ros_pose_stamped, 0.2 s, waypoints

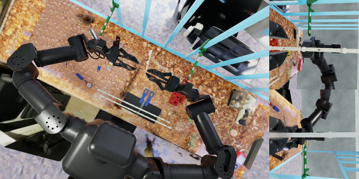R 396 8 311, -8 99 -6, 100 8 0, 11. L 400 86 270, 10 -99 -4, -99 -10 2, 29. Camera 295 32 996, -1 -1 -100, 52 -86 0
right_pose: {position: {x: 0.3961, y: 0.0083, z: 0.3111}, orientation: {x: -0.496, y: -0.535, z: -0.464, w: 0.503}}
right_gripper: {position: 0.0108}
left_pose: {position: {x: 0.3998, y: 0.0861, z: 0.2703}, orientation: {x: 0.541, y: -0.479, z: 0.509, w: 0.469}}
left_gripper: {position: 0.0292}

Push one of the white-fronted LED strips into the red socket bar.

right_pose: {position: {x: 0.3978, y: 0.0093, z: 0.3108}, orientation: {x: -0.494, y: -0.530, z: -0.465, w: 0.509}}
right_gripper: {position: 0.0000}
left_pose: {position: {x: 0.3982, y: 0.0826, z: 0.2689}, orientation: {x: 0.536, y: -0.480, z: 0.510, w: 0.471}}
left_gripper: {position: 0.0303}
